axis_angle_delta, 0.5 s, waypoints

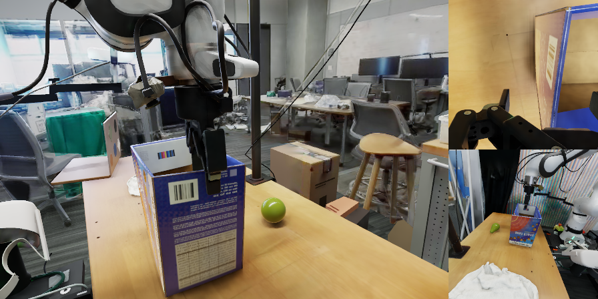R 455 -5 207, -1 0 -100, 8 100 0, 88. Camera 329 -391 393, 37 88 -30, 91 -41 -5

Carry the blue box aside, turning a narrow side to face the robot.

position: -0.5 0.2 -0.3; rotation: 0.09 -0.15 -0.98 1.1
